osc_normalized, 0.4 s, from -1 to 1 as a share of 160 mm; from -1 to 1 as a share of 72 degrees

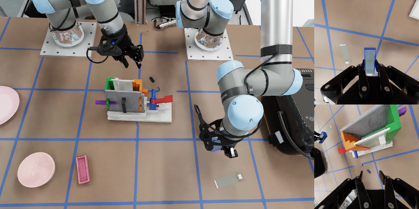R 300 -25 172, 13 32 -94, -29 -89 -34, 55. L 604 313 103, -5 17 -98, -99 -17 2, 36. Camera 826 17 823, -47 7 -88, 2 100 7

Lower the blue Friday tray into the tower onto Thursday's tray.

[0.244, -0.573, -0.081, -0.048, 0.234, -0.169, -0.27, -0.232, -0.480, 0.350, -0.004, 0.025, -0.034, 0.99]
